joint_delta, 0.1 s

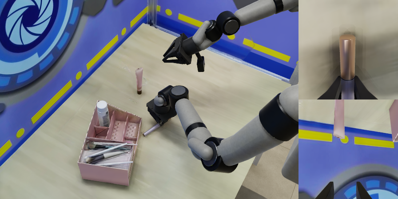R joints -53 52 -66 -108 -101 -19 -25, 529 -102 231, 71 28 -64, -36 93 1, 21. L joints -24 11 -48 -78 -58 24 -78, 476 15 16, 0 -1 -100, -94 33 -1, 12. Camera 119 726 1133, 31 -55 -78, -86 -51 1

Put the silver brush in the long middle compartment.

R500500500500500500500501 L496509497479502508488494
